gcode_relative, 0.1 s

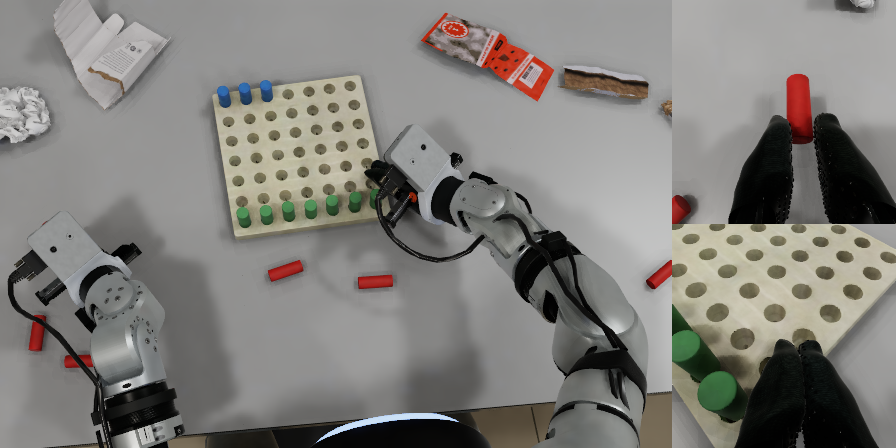R 401 -61 23, 59 63 -50, 73 -68 1, 0. L 346 297 40, 67 53 -52, 61 -80 -2, 12. Camera 7 31 963, 34 -4 -94, -11 -99 0

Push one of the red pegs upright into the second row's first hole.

T1 G91 G1 X-0.2 Y0.6 Z0.2
T2 G91 G1 X0.1 Y-0.1 Z1.3 A0.0 B0.0 C0.0 S0.0
